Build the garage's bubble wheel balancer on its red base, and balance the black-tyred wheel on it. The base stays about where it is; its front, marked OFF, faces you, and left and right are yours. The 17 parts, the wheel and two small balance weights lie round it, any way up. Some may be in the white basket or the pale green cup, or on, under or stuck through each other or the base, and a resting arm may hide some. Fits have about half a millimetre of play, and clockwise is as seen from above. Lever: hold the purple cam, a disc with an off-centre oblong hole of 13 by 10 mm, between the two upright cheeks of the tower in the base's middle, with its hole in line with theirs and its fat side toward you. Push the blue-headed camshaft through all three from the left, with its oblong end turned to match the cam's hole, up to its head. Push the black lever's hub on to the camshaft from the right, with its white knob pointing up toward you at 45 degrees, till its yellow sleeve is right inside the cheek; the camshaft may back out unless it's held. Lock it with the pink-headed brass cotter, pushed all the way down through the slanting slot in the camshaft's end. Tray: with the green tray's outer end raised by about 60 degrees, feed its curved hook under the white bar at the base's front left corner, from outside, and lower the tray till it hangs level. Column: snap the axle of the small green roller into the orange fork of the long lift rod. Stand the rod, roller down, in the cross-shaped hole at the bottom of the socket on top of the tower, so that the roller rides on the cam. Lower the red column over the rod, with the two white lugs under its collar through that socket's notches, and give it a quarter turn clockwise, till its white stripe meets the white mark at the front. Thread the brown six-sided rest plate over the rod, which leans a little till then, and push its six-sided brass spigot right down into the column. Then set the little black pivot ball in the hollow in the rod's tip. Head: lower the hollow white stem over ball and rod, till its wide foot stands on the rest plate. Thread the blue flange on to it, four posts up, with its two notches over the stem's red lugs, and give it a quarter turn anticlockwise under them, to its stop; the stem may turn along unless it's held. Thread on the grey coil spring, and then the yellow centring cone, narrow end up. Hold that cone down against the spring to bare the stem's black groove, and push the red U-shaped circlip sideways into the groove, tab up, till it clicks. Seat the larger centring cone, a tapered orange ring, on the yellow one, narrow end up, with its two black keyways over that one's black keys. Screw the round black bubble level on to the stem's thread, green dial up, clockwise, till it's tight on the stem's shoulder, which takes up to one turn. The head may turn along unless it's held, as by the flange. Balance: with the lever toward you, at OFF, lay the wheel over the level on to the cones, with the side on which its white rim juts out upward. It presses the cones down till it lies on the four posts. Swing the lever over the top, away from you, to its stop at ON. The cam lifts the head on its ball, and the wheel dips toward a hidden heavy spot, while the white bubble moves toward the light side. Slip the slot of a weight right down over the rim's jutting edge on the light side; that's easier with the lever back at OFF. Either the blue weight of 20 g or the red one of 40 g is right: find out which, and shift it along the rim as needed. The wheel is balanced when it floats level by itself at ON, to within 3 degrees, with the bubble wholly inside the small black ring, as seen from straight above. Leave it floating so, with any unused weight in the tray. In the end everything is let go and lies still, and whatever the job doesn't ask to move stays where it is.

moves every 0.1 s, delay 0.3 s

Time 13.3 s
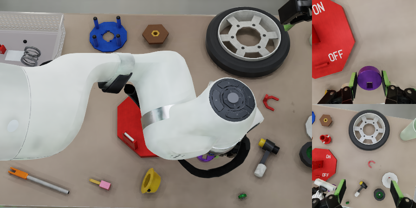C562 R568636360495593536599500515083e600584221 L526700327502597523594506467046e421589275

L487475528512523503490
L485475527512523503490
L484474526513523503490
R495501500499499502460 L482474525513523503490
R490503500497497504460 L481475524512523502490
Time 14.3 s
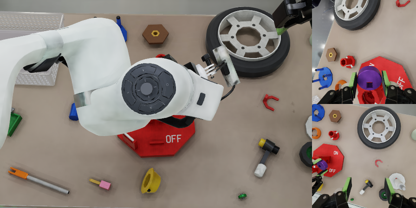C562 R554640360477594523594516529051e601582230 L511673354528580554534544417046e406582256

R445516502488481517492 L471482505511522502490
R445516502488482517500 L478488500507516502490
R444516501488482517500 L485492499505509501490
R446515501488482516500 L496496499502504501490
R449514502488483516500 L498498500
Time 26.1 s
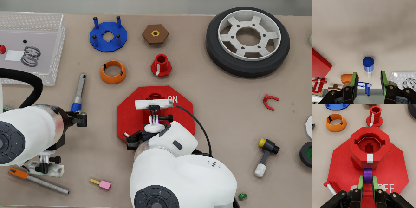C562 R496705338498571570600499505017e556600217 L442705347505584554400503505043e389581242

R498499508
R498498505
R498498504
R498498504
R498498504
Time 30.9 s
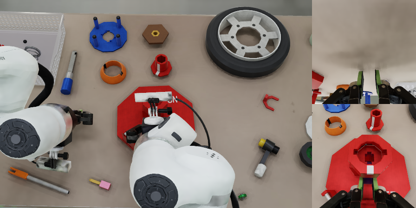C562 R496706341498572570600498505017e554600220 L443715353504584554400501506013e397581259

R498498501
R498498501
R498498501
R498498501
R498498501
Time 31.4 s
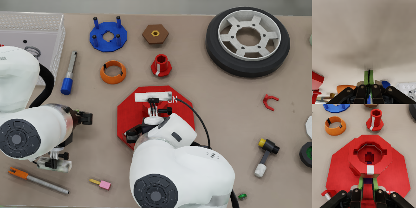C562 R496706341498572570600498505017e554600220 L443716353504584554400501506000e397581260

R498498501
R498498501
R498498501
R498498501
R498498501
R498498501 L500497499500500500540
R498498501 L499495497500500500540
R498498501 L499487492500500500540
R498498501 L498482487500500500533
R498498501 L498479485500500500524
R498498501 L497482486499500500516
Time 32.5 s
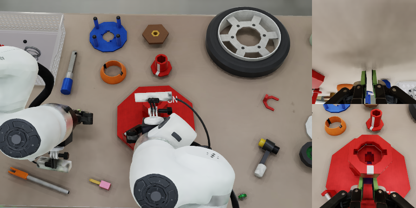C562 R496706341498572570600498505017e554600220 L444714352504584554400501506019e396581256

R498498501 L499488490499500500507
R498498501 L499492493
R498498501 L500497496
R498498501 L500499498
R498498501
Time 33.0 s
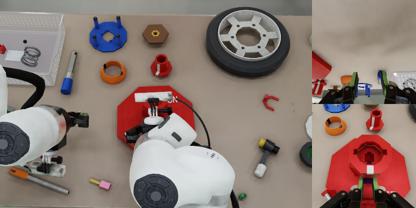C562 R496706341498572570600498505017e554600220 L443705347504584554400501505043e391581243

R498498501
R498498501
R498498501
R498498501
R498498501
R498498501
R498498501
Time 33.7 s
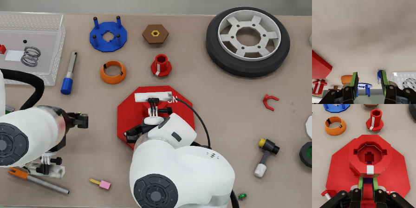C562 R496706341498572570600498505017e554600220 L443705346504584554400501506043e390581242

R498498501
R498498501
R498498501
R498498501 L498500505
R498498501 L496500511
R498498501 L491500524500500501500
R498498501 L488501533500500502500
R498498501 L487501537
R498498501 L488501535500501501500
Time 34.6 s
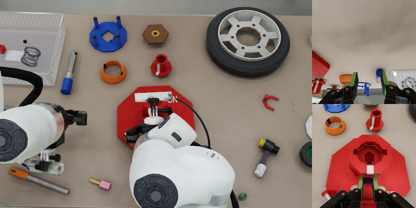C562 R496706341498572570600498505017e554600220 L441705350503584554400500505043e391581245

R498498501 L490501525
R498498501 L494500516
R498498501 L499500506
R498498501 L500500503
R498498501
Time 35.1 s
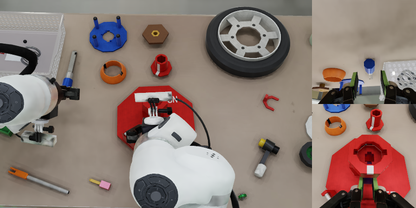C562 R496706341498572570600498505017e554600220 L435705365502584554400498505043e394581256

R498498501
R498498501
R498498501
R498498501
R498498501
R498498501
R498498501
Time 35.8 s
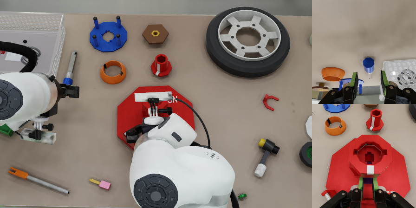C562 R496706341498572570600498505017e554600220 L435705366502584554400499506043e394581258

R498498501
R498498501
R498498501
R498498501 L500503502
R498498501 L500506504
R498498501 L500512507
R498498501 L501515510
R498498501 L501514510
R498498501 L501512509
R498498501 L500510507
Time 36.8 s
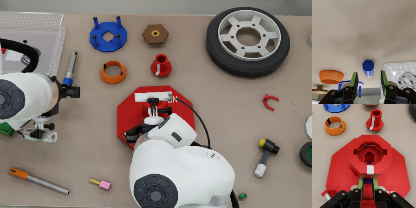C562 R496706341498572570600498505017e554600220 L435710368502584554400498506043e396582263

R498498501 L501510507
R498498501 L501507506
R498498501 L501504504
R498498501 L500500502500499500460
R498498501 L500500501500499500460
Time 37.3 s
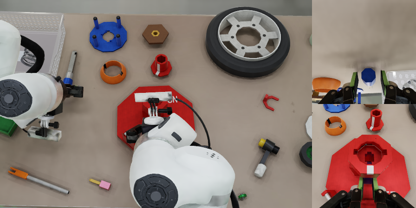C562 R496706341498572570600498505017e554600220 L435716372502584554400499506043e399583271

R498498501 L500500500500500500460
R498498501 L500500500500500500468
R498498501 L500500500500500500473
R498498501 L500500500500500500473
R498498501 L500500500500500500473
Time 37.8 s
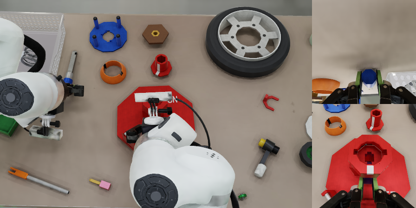C562 R496706341498572570600498505017e554600220 L435716373502584554400499505027e399584272

R498498501
R498498501
R498498501
R498498501
R498498501
R498498501
R498498501
R498498501
R498498501
R498498501
R499498502 L501495499
R499498502 L502490499
R500498502 L507477492
R500498502 L510469485
R501498503 L512463474
R501497503 L511463470
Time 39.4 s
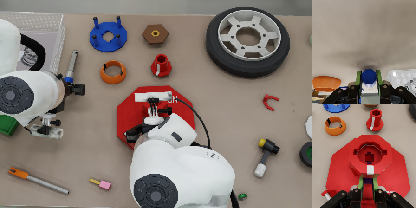C562 R496706341498572570600498505017e554600220 L437710371502584554400499505027e396583264

R501498503 L501459471500499500490
R501498502 L491455475500497499490
R501499501 L488464482498491495490
R501499501 L492476486497485493490
R501499501 L498490492497481491490
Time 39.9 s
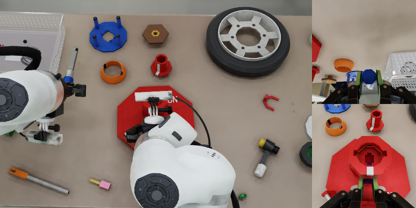C562 R496705342497571570600499505016e554599220 L439689358502584554400502500027e387582242

L500492496497477489490
L499493496497477488490
L498492497497477488490
L498492496497476489490
L498492495497476489490
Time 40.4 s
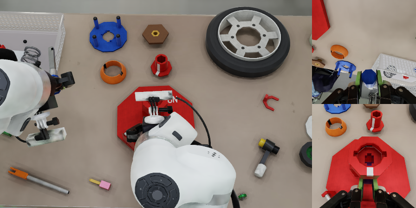C562 R496705342497571570600499505016e554599220 L437684355499587549410521462027e379584231

L500492495497476489490
L499493495497476490490
L499493495497476490490
L500492495497476490490
L499493495497477490490
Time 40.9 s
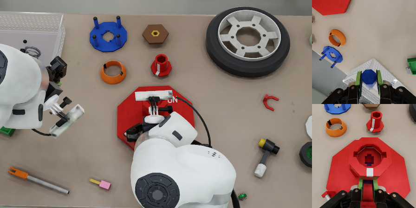C562 R496705342497571570600499505017e554600220 L437681352498591542443534425027e380585229

L499493495497476490490
L500494495496476490490
L500495494496476490490
L502496494496476491490
L502498494496476491490
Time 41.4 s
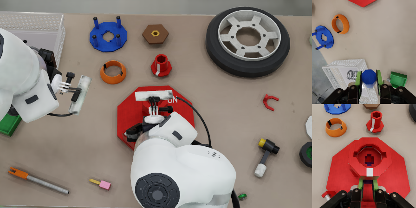C562 R496705342497571570600499505017e554600220 L437678350499594535485535408027e382585227

L503499494496476491490
L503500496496476491490
L504500495495475491490
L504499495495475491490
L503500496495476492490
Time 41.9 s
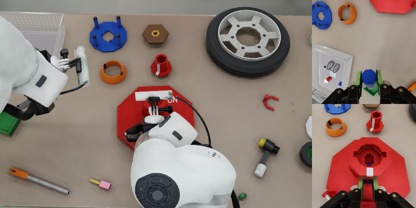C562 R496705342497571570600499505017e554600219 L438678346503596527539524411027e384585226

L504502496495476492490
L505504498494476492490
L504504498494476492490
L504504499494476492490
L504505498494476492490
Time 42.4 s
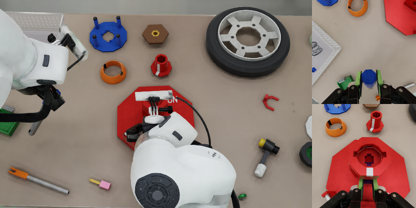C562 R496705342497571570600499505016e554600219 L440679344508598520575508434027e387584227

L505505498493475492490
L504505499493475492490
L504504499493476492490
L504505499492476492490
L504506499492477492490
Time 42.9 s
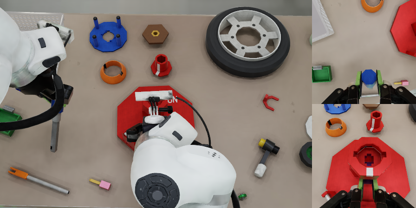C562 R496705342497571570600499505016e554600219 L443682344517598512597486481027e390583230

L504506500492477492490
L504505500492476492490
L504506500491476493490
L504506500491477493490
L504505501491477492490
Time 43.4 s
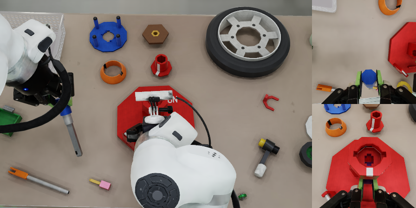C562 R496705342497571570600499505016e554600219 L445685343527596507592472528027e392582233

L504505501490477492490
L504506500489477492490
L504506500489477492490
L504505501489477492490
L503506501490478492490
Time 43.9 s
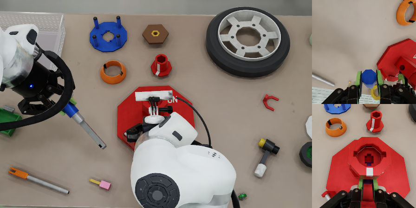C562 R496705342497571570600499505016e554600219 L447689343538593503568470566027e393582236

L504506501489478492490
L504507501489477492490
L505508501488478492490
L506510502488479492490
L507512502488480491490
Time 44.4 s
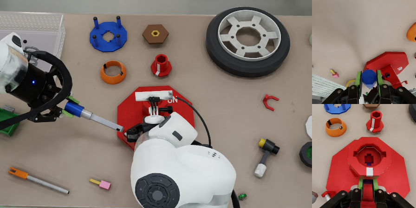C562 R496705342497571570600499505016e554600219 L449692344551586503524482595027e393581240

L510520504491484493490
L513529505494489495490
L513527507497495498490
L510519507
L505506504
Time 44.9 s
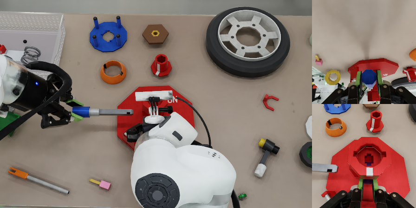C562 R496705342497571570600499505016e554600219 L453703345560580504494499600027e395581248

L502501500
L501498500
L501498500
hold
hold
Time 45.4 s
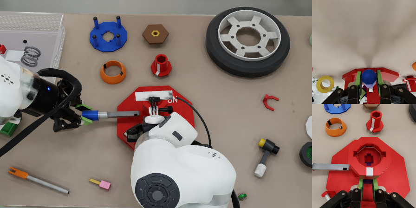C562 R496705342497571570600499505016e554600219 L455707346560580505494499600027e397581255

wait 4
L502500500
L505500500500500499490
L510500500
L513501501
L512501502
L509501502
L507500502
L507501501
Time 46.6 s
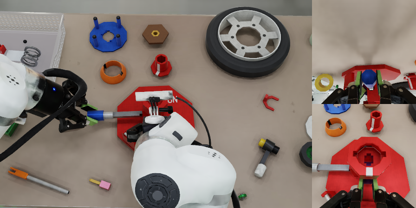C562 R496705342497571570600499505016e554600219 L460707346561579505494499600027e398581256

L508501502
L508501502
L507500502
L505501501
L502501500
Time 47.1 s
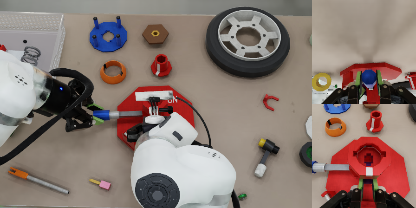C562 R496705342497571570600499505016e554600219 L464706347561579505494499600027e399581257

L502501500
hold
hold
hold
hold
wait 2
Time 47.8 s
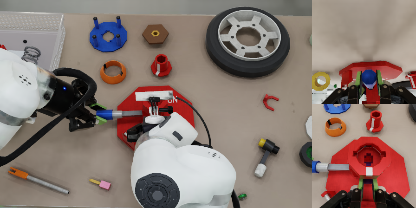C562 R496705342497571570600499505016e554600219 L465706347561579505494499600027e399581257

hold
L501500501
L503500501
L506500501
L509499501
L508499500
L506498500501500499490
L503499500
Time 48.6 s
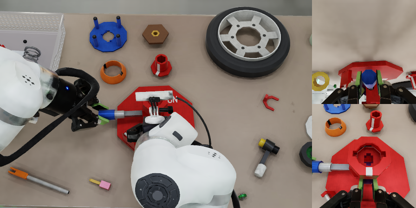C562 R496705342497571570600499505016e554600219 L467707347561579504494499600027e400581258

L502499500
L501498500
hold
hold
hold
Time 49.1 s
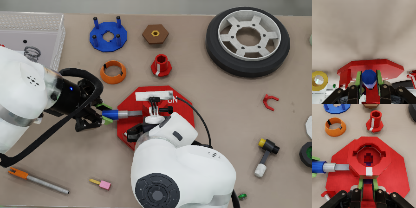C562 R496705342497571570600499505016e554600219 L468707347561579505494498600027e400581259

hold
R500500501500500501514
R500500501500500501512
R500500501500499501512
R497498500500499500506
R494497499
R496498499
hold
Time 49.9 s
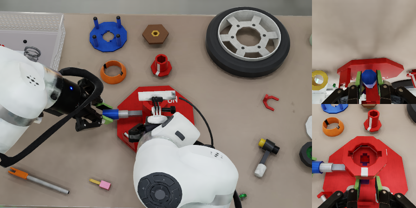C562 R497705342497571570600499505029e554600220 L468706347561579505494498600027e400581258

hold
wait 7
R500495495
R501489490
R502481480 L501501500
R503479477
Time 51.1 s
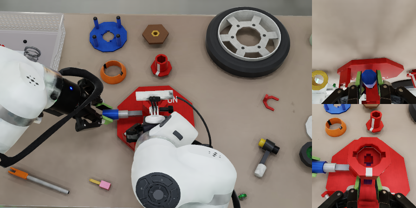C562 R496704342497571570600499505029e556599218 L468706347561579505494498600027e400581258

R502485484
R502490490 L506500501
R502489493 L511500502
R501492493 L516500502
R501497495 L515501502
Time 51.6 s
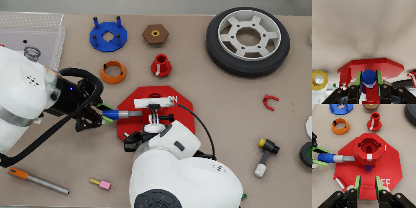C562 R497696333497571570600499505029e565596212 L469706347562579505494498600027e401581259

R502500502 L510501501
R500500502 L508500501
L507500501
L509500501
L509501501
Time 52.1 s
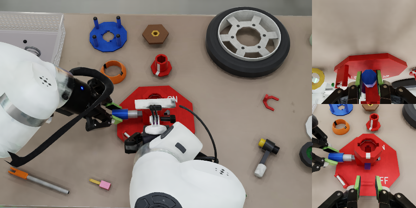C562 R497694331497571570600499505029e567596211 L475706347562579505494498600027e402582261

L508500501
L506500501
L505500501
L504500500
L503500500
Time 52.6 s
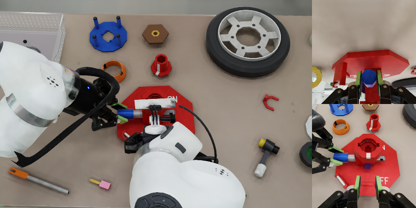C562 R497694332497571570600499505029e567596211 L478706348561579505494498600027e403582262

L503500500
L503500500
L503500500
L502500500
hold
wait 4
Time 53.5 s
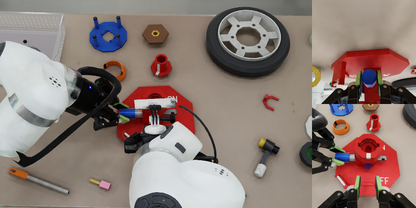C562 R497694332497571570600499505029e567596211 L479706348561579505494498600027e403582262

hold
L502500500
L504500500
L508500500
L511500500
L511499500
L508499500
L506499500
L505499500
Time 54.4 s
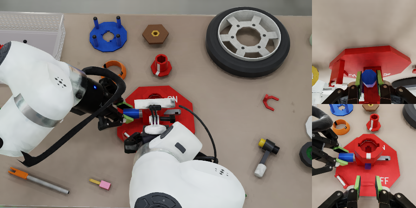C562 R497694332497571570600499505029e567596211 L482706348561579505494498600027e404582263

L504499500
L503499500
L502499500
L502499500
L502499500
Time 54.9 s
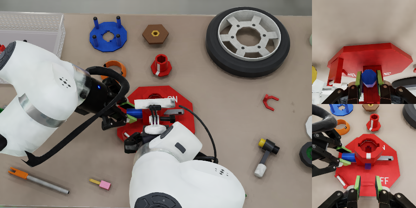C562 R497694332497571570600499505029e567596211 L483706348561579505494498600027e405582264

L502499500
L502499500
L502499500
L502499500
L502499500
L502499500
L502499500
L502499500
L502499500500500500516
L502499500500500500516
L502499500500500500516
L499501500500500501511
L496503500
L498501500
hold
